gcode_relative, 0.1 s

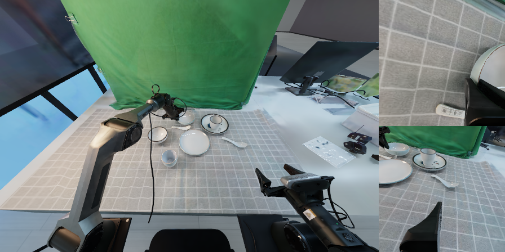R 172 -291 139, 93 3 -38, 10 -98 18, 99. L 549 99 37, 35 -24 -90, 19 -93 32, 6. Camera 23 23 527, 68 -1 -73, 1 -100 2

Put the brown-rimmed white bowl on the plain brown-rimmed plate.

T2 G91 G1 X-1.2 Y-0.4 Z7.6 A-0.1 B-0.2 C0.0 S0.0
